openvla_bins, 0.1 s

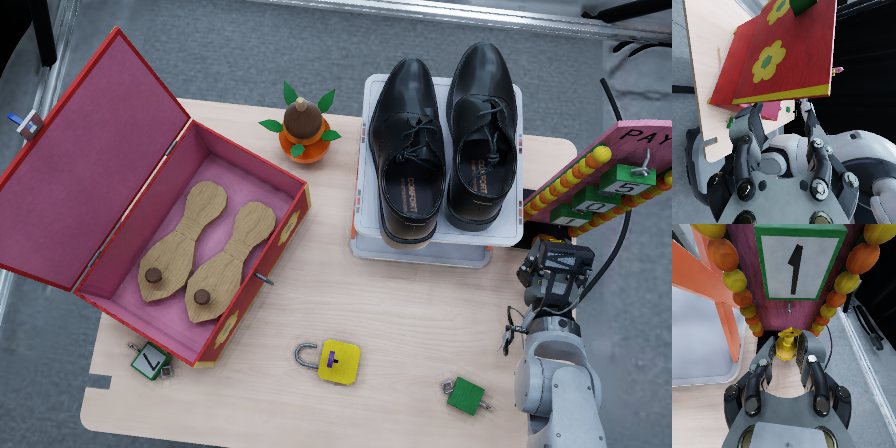R 348 33 900, 17 -81 56, 99 15 -8, 29. L -424 69 638, 79 -39 47, 44 -18 -88, 53. Camera 943, 0 -24 -97

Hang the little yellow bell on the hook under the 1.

128 129 128 128 128 128 35 139 132 126 132 116 136 113
